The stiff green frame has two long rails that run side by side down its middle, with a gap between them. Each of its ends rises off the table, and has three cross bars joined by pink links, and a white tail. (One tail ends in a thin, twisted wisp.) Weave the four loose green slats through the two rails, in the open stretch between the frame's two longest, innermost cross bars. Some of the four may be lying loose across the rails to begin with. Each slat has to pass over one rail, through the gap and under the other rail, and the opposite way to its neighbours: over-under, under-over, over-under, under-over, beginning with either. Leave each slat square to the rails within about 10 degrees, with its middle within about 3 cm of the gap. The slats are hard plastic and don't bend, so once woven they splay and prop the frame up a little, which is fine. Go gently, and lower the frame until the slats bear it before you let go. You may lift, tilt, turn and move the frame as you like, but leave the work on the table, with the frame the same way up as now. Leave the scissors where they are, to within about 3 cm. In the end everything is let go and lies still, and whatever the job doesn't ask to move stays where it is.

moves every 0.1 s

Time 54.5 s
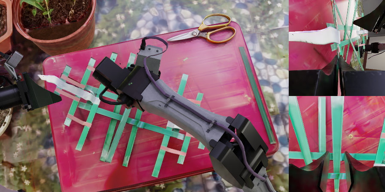C573 R501741324518588543596495471027 L444737322588530538539411479002

R517469492499497502500
R533468495499496503500
R555469499498493504500
R567474505497491505500
R570483510496488506500
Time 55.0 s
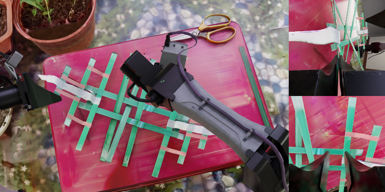C573 R521732321518590541597492476027 L444737322588530538539411479002

R565488512497485508500
R560496511497482508500
R558500510498481509500
R557508511498480508500
R556513512499479508500
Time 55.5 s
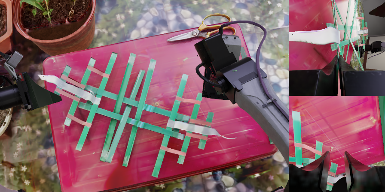C573 R553733323511593534599493487027 L444737322588530538539411479002

R553521512500478508500
R551526513501478508500
R548531514503478507500
R546533517504478507500
R536533517505479506500
